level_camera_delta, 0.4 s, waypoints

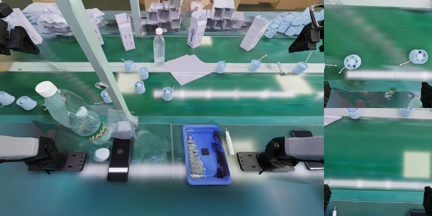R 451 239 363, 2 88 48, 100 -2 0, 94. L -438 250 360, 2 90 44, 100 -2 0, 94. Camera 556, 0 85 52, 100 0 0

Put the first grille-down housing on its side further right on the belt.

R482502518510505500486
